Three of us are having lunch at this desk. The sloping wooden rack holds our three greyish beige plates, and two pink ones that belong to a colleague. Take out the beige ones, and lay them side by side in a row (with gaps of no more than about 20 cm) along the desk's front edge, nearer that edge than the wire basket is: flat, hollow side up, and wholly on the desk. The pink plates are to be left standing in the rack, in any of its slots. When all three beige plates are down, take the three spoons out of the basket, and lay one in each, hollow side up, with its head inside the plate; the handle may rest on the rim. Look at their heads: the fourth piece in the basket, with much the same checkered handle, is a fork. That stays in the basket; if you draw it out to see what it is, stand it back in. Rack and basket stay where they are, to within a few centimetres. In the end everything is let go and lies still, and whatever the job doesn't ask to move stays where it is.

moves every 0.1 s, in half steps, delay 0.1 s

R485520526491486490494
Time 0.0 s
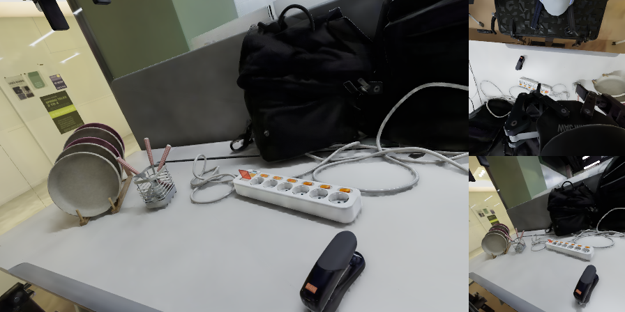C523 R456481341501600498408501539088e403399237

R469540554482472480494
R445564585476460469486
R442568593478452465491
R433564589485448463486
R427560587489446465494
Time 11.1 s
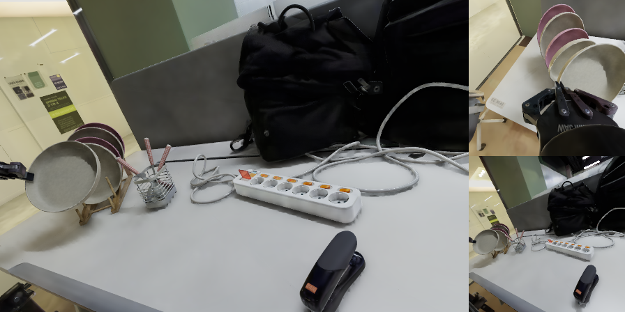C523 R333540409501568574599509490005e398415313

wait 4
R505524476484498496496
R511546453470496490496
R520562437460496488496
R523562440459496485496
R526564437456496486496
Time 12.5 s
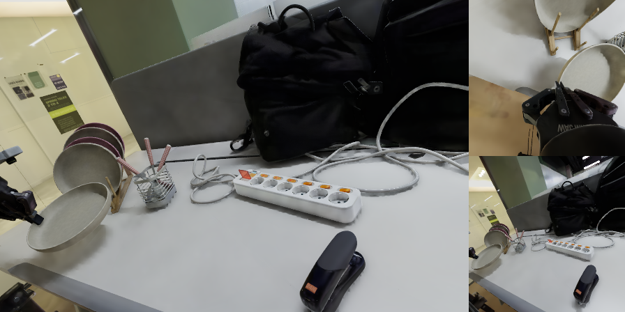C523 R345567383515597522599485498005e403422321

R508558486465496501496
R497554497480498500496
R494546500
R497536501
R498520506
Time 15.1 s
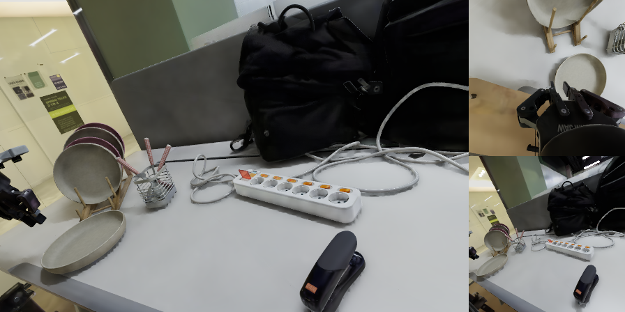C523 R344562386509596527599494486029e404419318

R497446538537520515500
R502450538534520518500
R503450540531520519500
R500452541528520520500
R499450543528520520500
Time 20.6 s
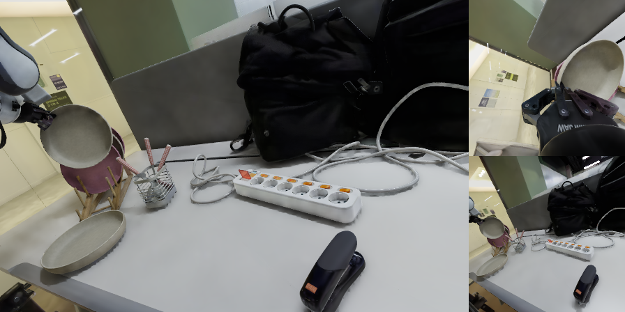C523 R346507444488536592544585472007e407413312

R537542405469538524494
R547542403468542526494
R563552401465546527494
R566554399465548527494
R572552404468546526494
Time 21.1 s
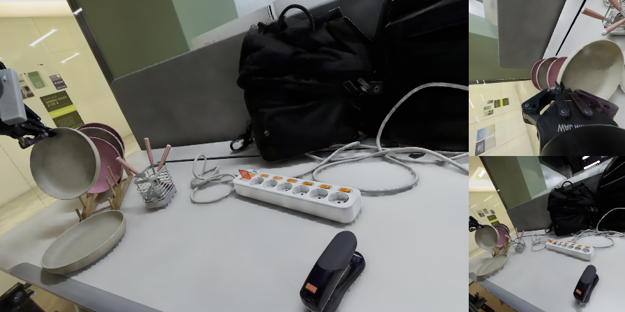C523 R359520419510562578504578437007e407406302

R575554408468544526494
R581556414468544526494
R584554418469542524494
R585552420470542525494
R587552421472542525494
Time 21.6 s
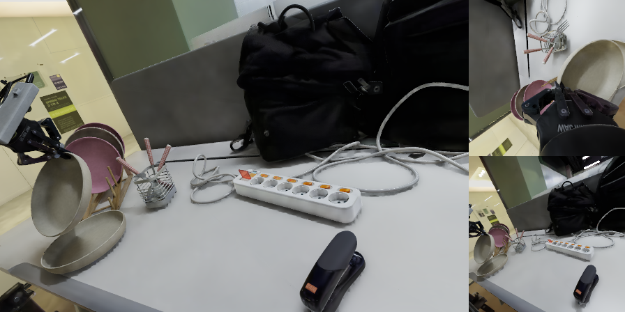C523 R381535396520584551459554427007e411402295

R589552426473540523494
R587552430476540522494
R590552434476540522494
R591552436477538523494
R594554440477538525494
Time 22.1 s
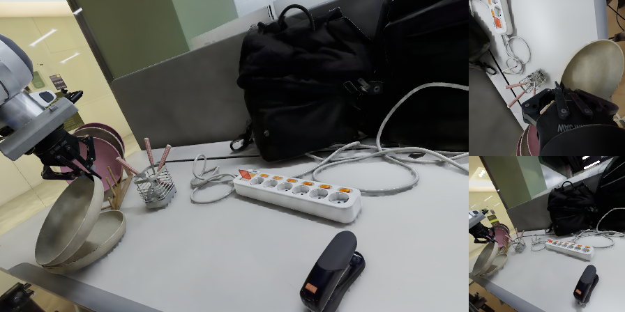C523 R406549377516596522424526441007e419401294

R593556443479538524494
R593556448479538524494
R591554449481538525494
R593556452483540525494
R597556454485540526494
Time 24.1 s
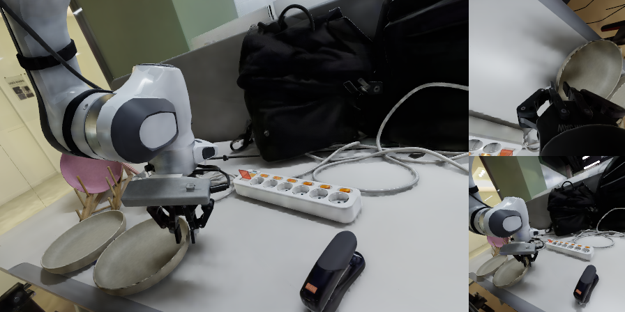C523 R448585355476597501403476503029e461421302

hold
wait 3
R506466500
R513434501
R490400513500484485500
R460394529503468473500
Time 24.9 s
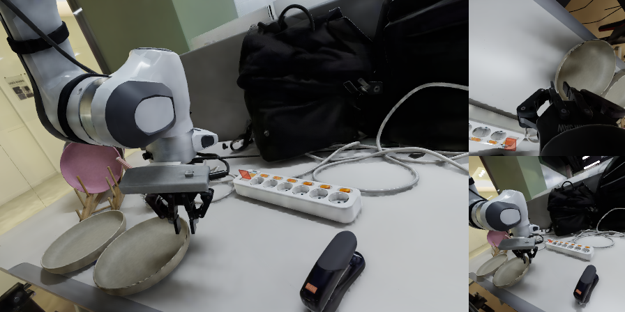C523 R450577356478598501402478501029e456416298

R421402550506462466500
R425412549506460466500
R437426552507460466500
R432430559509460469500
R425434562512460470500
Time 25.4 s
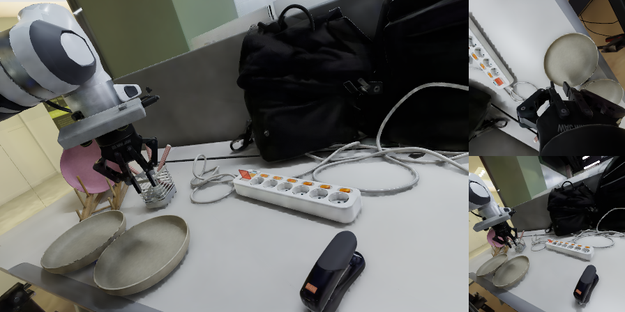C523 R429551372509599507409511460029e426401292

R427436565512460470500
R425446566514460471500
R422448569513460473500
R418452572517460475500
R417456574516460476500
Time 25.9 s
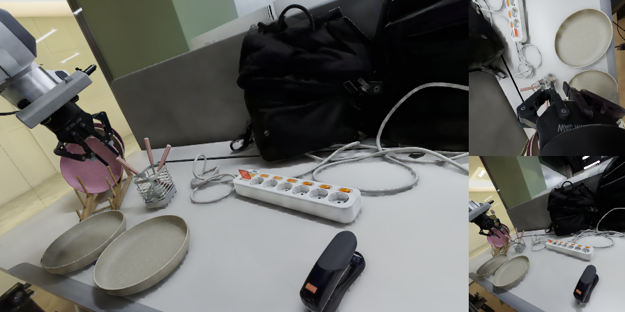C523 R407535390526593528438538432029e416400290

R418462578516460476500
R417464580516460476500
R412466581518460477500
R413470579519460480500
R414472583518460482500
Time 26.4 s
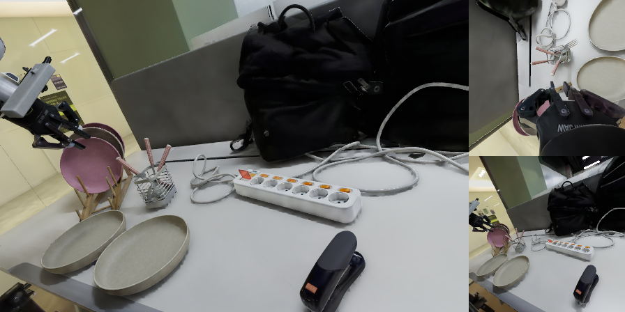C523 R383526410527581552477558422029e413403298

R413474585518460482500
R409476584517458481500
R409478584518458482500
R410480586518460482500
R409484588518460482500
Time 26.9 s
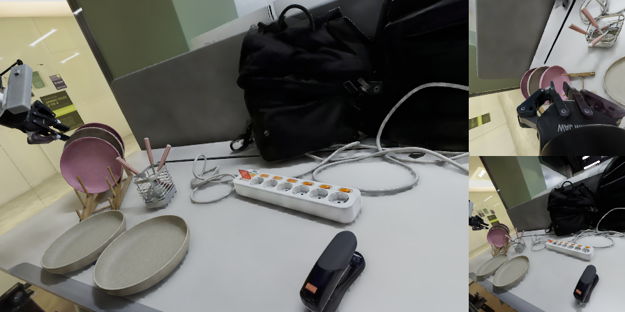C523 R360520429516569571515569429029e410411310

R409488584518460482500
R414486581518462484500
R434490566515468485500
R450492553514474486500
R479496526509488493500
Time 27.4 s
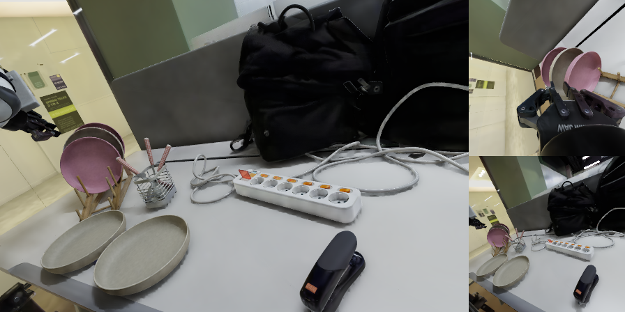C523 R337518449499555583549573452029e405423322

R496496509
R504494502
R502494501
R504496502
R504498500
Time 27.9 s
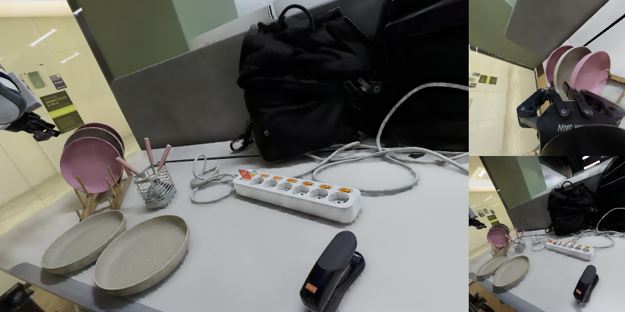C523 R337518450498554584550573454029e404425324

R503498499
hold
hold
hold
hold
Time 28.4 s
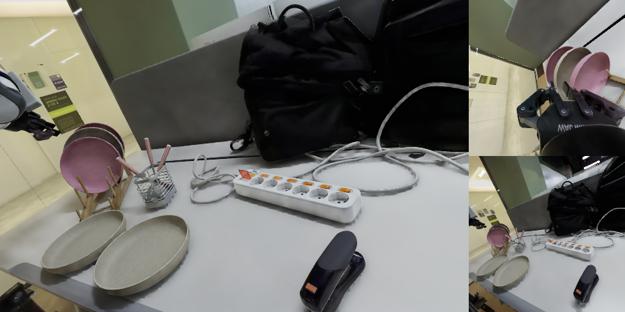C523 R337517450499554584550573454029e404427325

R499522530
R496544557
R494556573498500499500
R491548568
R495524550
R495518537
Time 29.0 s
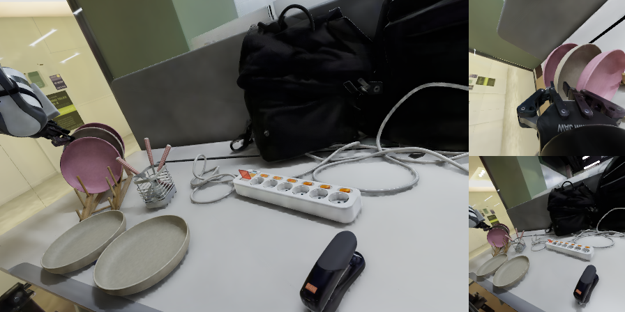C523 R337528464499554584550573453029e403439332

R497512518500498500471
R496504509500500500471
R500502500498500499474
R499498502500500500483
R500502500500500500491
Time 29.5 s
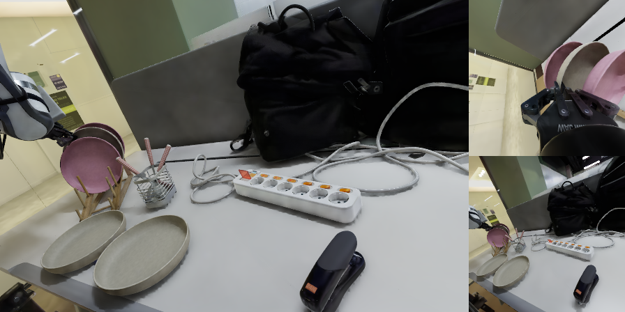C523 R336529467499555584550573453010e402443334

R500502500500500500491
R500502500500500500491
R498474506506496502491
R498448510512494503491
R496420514517492505491
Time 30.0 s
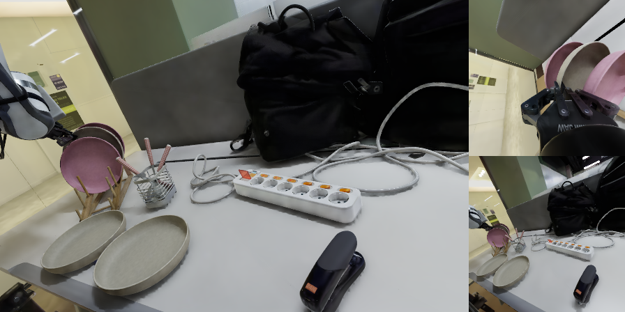C523 R336525468497552586550575457009e402442334

R497418512517492505491
R503422514516492504492
R509420519513492505493
R514426519509494504493
R513440516506496502493
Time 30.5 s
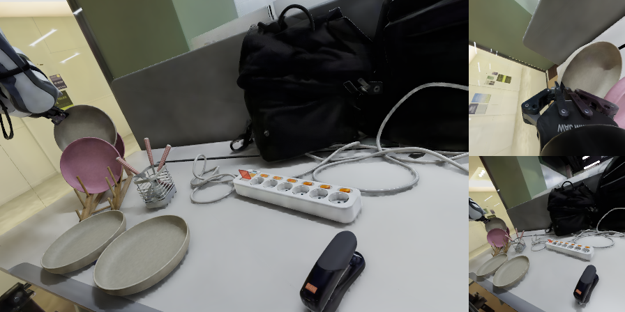C523 R338504472489540591549582470007e404436331

R505472509
R497492501
hold
hold
R499494502
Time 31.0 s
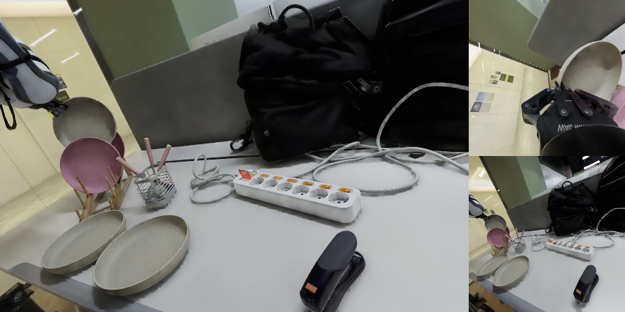C523 R339502473489540591549582470007e406434330

R499494502
R499496502
hold
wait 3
R512466503505506498493
R524432504511514494493
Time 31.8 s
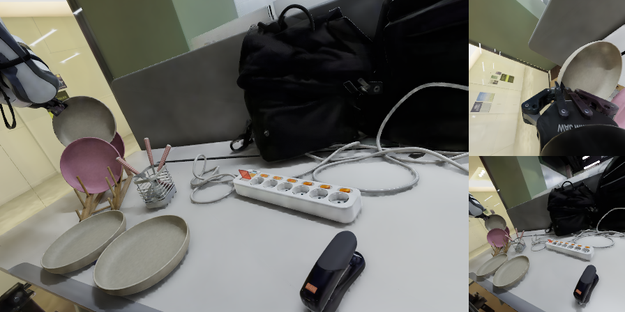C523 R340500474490538592549582471007e406432328

R547400491514522493493
R561398478513528495493
R588416461504532500493
R597434449499534502493
R607466434493532506493
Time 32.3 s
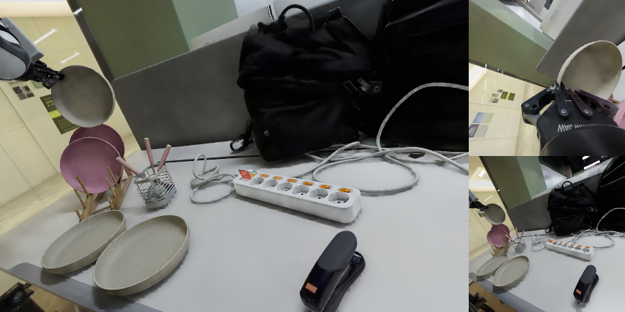C523 R358475468515531594543583466007e407417316

R609484426492532510493
R607508419486530514493
R606514416483530515493
R600524416482528516493
R599532418482526516493
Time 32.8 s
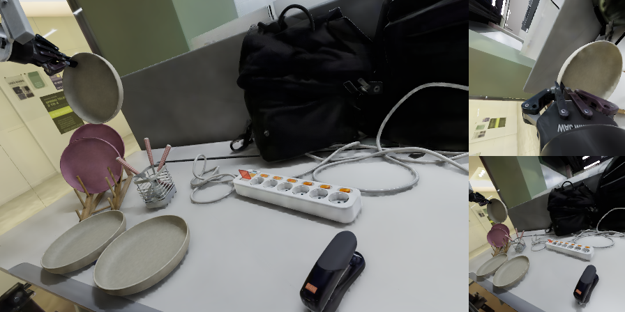C523 R385476448536544582521582447007e410404299

R595540418482524518493
R593544417481522520493
R589546416481522520493
R588548418481522520493
R586554419481522520493
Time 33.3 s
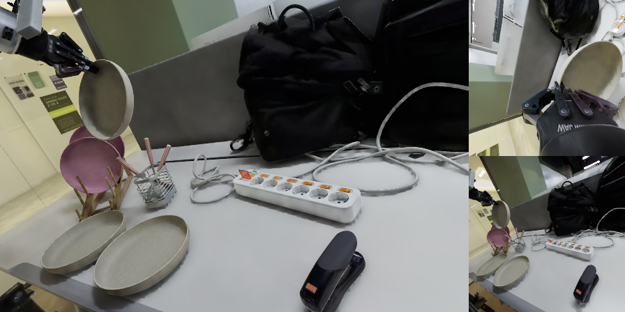C523 R410488427543564564494573431007e413398285

R583556420482520523493
R581558419482520523493
R580556421482520523493
R580560423483520521493
R578562422482520523493
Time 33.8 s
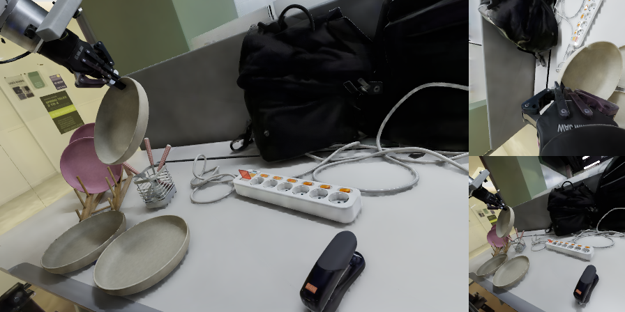C523 R430503408540580545469558425007e414396278

R578564422482520523493
R574562425482518523493
R574564427484518522493
R574568427484520524493
R574570427484520524493
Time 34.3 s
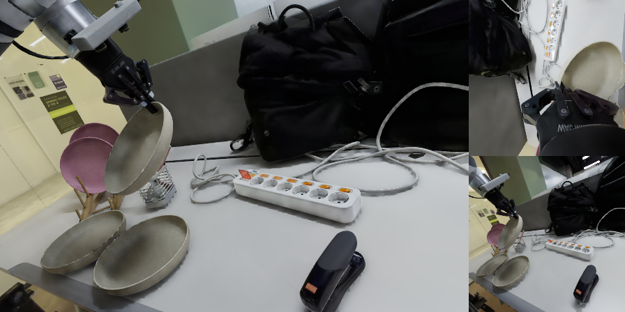C523 R451521387530593523445536425007e418396277

R572570430484520524493
R573570428486520522493
R572572430486520522493
R572574430486520522493
R571576432484522522493
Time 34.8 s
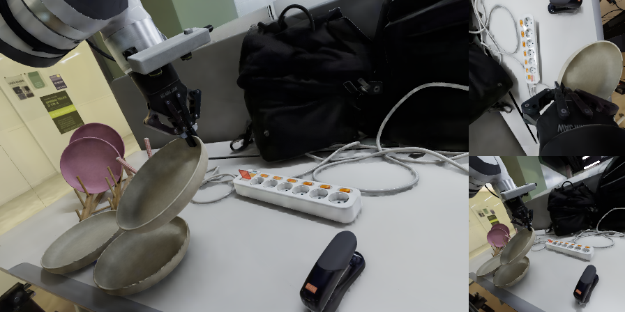C523 R472542365510599503425509435007e428399286

R571576434484522522493
R571576434486522522493
R571578434488522523493
R571580434488524523493
R566580441491526522493
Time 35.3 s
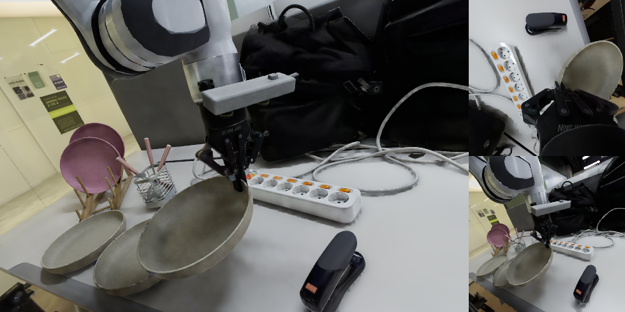C523 R490563345488599489413485452007e444409297

R559580447492526520493
R536572470499520513493
R517568490504516506493
R500550504504508500493
R502538501
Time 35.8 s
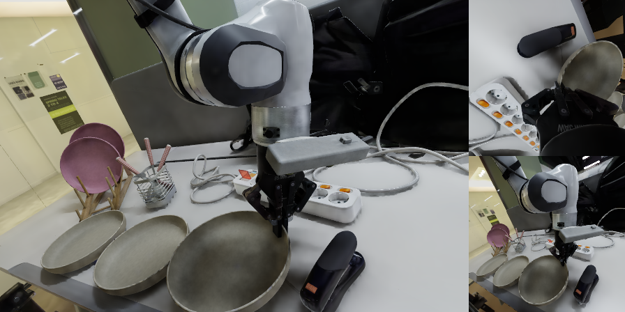C523 R498581338476597490409474467007e459421303

R506518500
R506508500
R504502500500502500522
R502502501500502500522
R503502499500502500522
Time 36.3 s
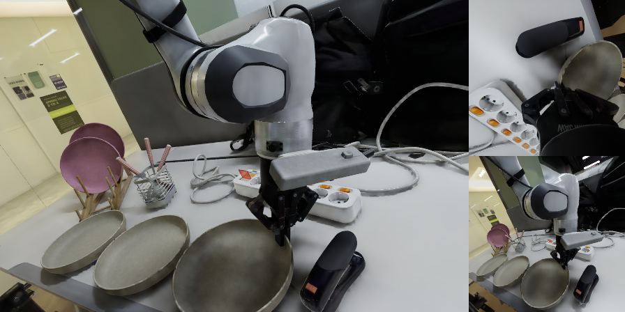C523 R498585338476597491409475467017e462424305

R503502499500502500512
hold
hold
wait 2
R509464504
R517428507
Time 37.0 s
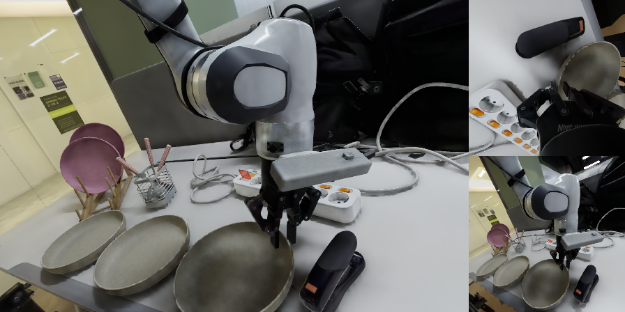C523 R499584338477597491409475468029e459422304

R477404529494508498507
R430414549489518495507
R401438576488518493508
R415444584490518492500
R431442584492518494500
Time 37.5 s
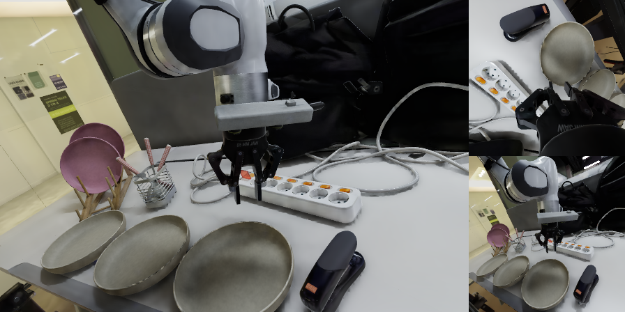C523 R484563354479597488404477482039e446412303

R430444586490518494500
R422448593490518492500
R424450594493518491500
R426452590495518491500
R426454590493518491500
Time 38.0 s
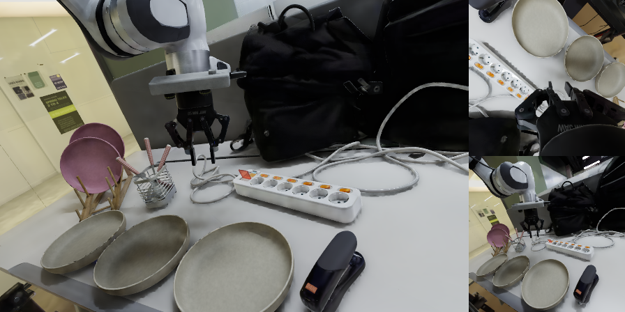C523 R464550379483598486401483500038e434410306

R422458593494520489505
R421464597496520490505
R422468593498520488500
R422468593496522488500
R415468595497522486500
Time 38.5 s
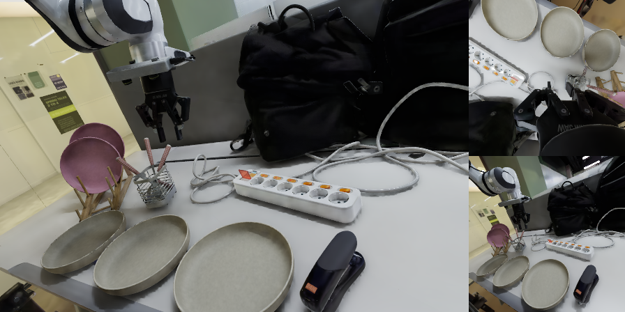C523 R444540402489598486402491518044e427413312

R415472595499522487500
R419478590502522486500
R422482584502522484500
R433486567502520486500
R445490553501516487500
